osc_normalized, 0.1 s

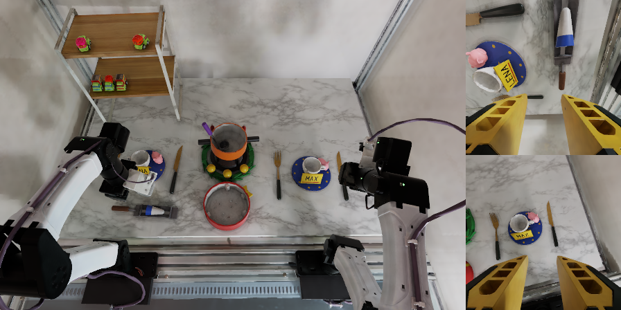R 203 -355 198, 53 -13 -84, -23 -97 0, 37. L 205 301 119, 7 7 -100, -98 18 -5, 43. Camera -109 -6 850, 50 -1 -86, -1 -100 1

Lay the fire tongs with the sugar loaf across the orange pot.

[0.000, 0.000, 0.000, 0.000, 0.000, 0.000, 0.17, -0.036, 0.052, -0.054, -0.011, 0.012, 0.039, 0.05]
